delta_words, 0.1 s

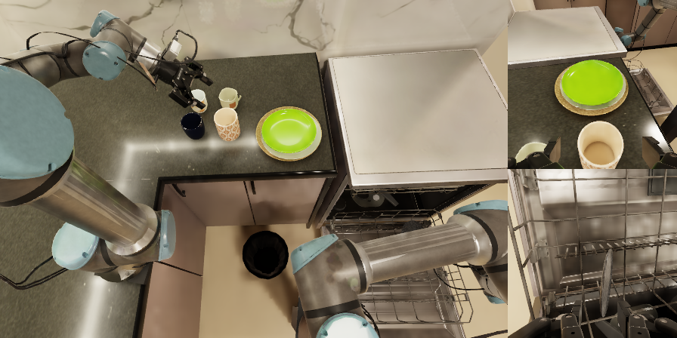R 737 1270 273, -20 93 30, -97 -23 5, 42. L -185 617 562, 69 72 -12, -17 0 -98, 87. Camera 1662, -6 89 44, 100 7 0

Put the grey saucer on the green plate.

R left 5 down 11 near 2 tipaway 2 tipleft 5 close 1 L right 0 tipaway 0 open 1
